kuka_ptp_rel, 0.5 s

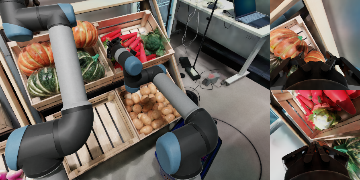R joints -150 -47 51 -177 -86 128, 734 352 970, 82 56 -11, -43 47 -78, 1. L joints -158 -63 26 -98 -91 -71, 651 653 1116, 65 24 -72, 75 -4 67, 85. Camera -70 142 1459, 69 6 -73, 8 -100 0

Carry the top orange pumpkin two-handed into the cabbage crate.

R: PTP_REL {A1 0.41, A2 2.04, A3 -3.75, A4 1.69, A5 -0.40, A6 0.05}
R: GRIP(0.0)
L: PTP_REL {A1 -0.35, A2 0.08, A3 1.26, A4 -1.42, A5 0.10, A6 -0.41}
L: GRIP(55.0)
